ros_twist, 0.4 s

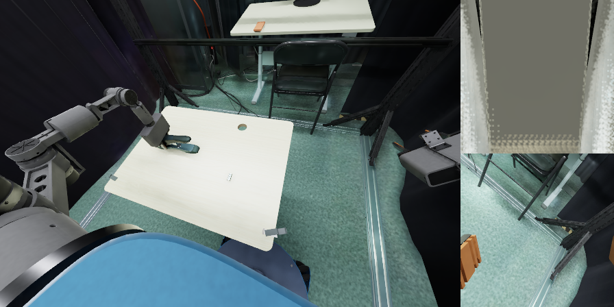R 641 -282 190, 84 25 -48, 50 -71 50, 68. L 452 621 20, 1 0 -100, 98 18 1, 49. Base. Head 27 60. Camera 185 27 624, 44 34 -83, 42 -90 -15

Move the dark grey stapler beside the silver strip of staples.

right_twist: {linear: {x: 0.000, y: 0.000, z: 0.000}, angular: {x: 0.00, y: 0.00, z: 0.00}}
right_gripper: {position: 0.068}
left_twist: {linear: {x: 0.000, y: 0.000, z: 0.034}, angular: {x: 0.00, y: 0.01, z: -0.01}}
left_gripper: {position: 0.005}
cmd_vel: {linear: {x: 0.000, y: 0.000}, angular: {z: 0.000}}
head: {pan: 0.00, tilt: 0.00}
